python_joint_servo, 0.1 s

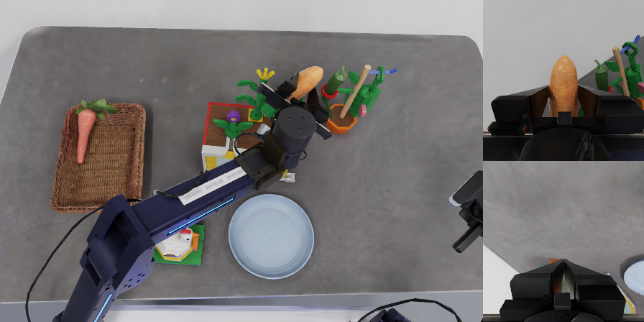R joints -40 68 78 -76 -18 -82, 225 -420 237, 47 0 -88, -64 69 -34, 0. L joints -53 124 105 12 -36 -156, 465 -138 269, 95 -29 -14, -33 -83 -46, 39. Camera 11 10 865, 43 -3 -90, 0 -100 4
right.servo_j([-0.705, 1.190, 1.358, -1.321, -0.320, -1.440])
right.gripper.move(0.000)
left.servo_j([-0.924, 2.162, 1.829, 0.212, -0.625, -2.716])
left.gripper.move(0.039)

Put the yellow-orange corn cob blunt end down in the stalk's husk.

left.servo_j([-0.916, 2.146, 1.786, 0.247, -0.608, -2.708])
left.gripper.move(0.000)
